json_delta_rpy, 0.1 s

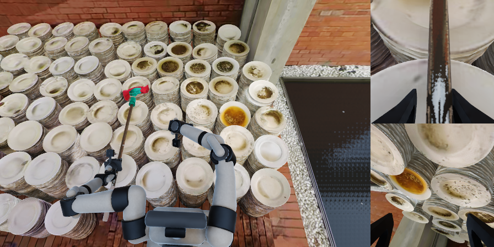R 534 -21 721, 36 -48 -80, 39 86 -34, 71. L 416 422 515, 75 -5 -66, 2 -100 9, 32. Camera -89 -35 1766, 54 2 -84, 3 -100 -1

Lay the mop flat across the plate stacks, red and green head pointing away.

{"left": {"position": {"x": -0.6, "y": -0.4, "z": -2.9}, "rotation": {"roll": 0.0, "pitch": 0.2, "yaw": 0.1}, "grip": 0.32}}
